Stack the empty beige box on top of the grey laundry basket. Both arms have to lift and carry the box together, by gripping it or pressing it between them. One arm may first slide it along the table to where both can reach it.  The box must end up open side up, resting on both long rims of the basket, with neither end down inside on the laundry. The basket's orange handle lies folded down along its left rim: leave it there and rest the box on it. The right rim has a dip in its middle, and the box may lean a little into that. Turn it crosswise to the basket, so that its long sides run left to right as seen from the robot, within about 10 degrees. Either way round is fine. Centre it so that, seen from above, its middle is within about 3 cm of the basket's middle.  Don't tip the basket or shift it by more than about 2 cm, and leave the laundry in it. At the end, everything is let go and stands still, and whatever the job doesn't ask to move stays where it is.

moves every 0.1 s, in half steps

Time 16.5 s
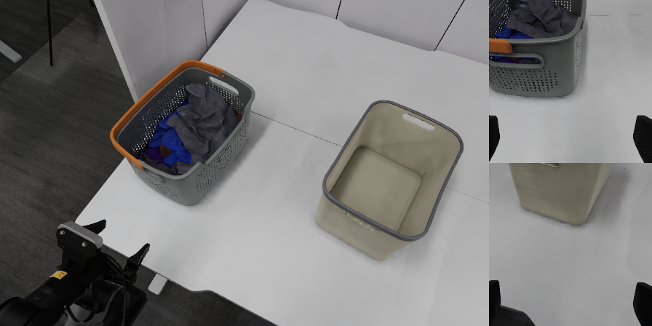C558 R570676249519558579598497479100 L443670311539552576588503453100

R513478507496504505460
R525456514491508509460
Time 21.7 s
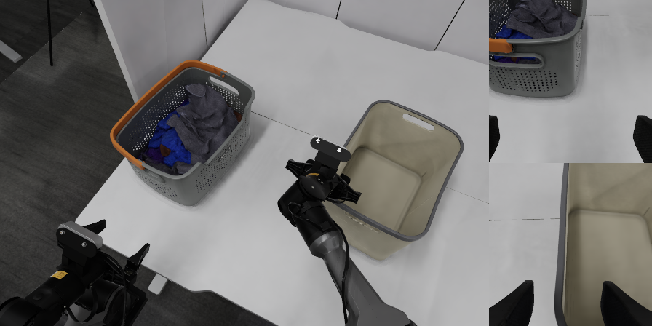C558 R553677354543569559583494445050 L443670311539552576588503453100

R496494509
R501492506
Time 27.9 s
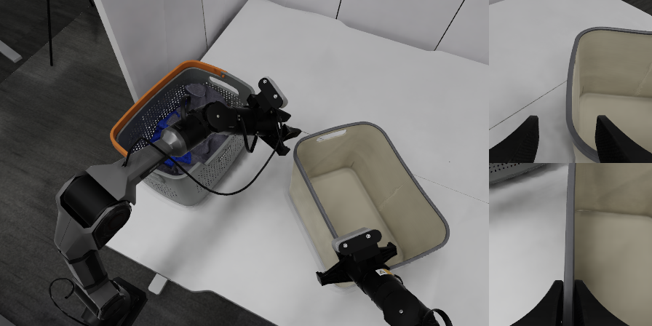C558 R552685316477568569594495535006 L530663374578553533540499408041

R497488504 L543538522
R497492504 L537530519
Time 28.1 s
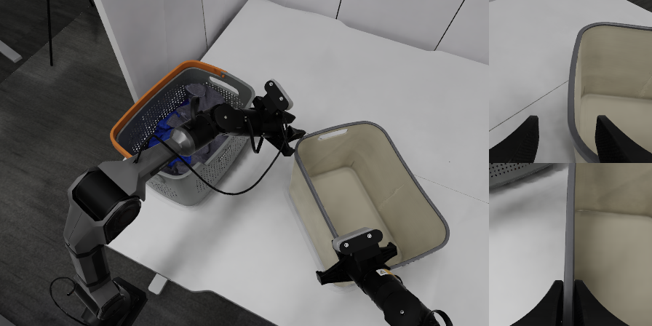C558 R552685316477568570594497534006 L533667376578553533540499408041

R499496503 L530520514502502499500
L523516510
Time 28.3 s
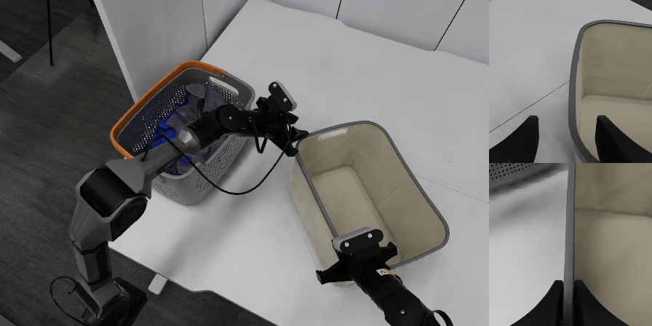C558 R551684316477567570594497534006 L535669377578553533539499408041

L520514508
L519514506
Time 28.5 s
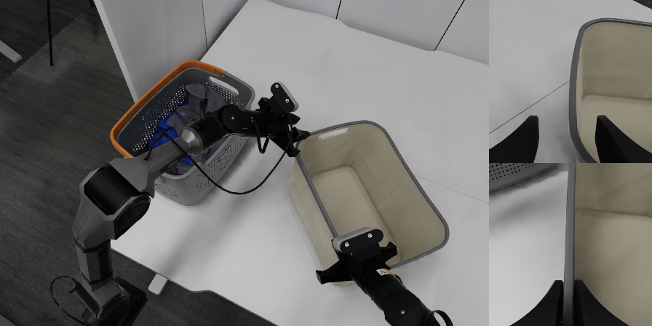C558 R551684316477567570594497534006 L536670378578553533539500408041

L517514507
L517512507
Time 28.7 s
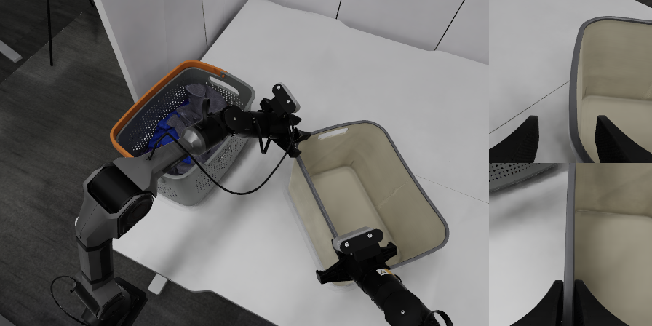C558 R551684316477567570594497534006 L537671378578553533539500408041

L517510507
L516510505
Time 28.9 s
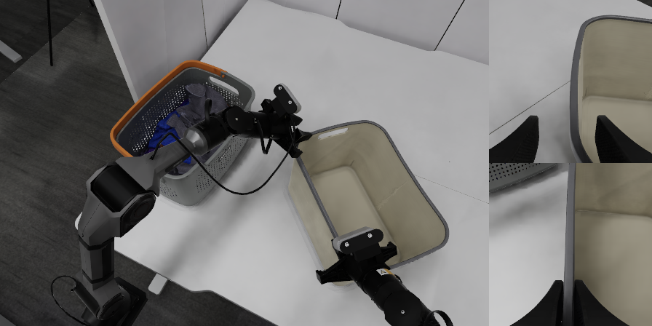C558 R551684316477567570594497534006 L538672379578553533539500408041

L514506504
L510502502
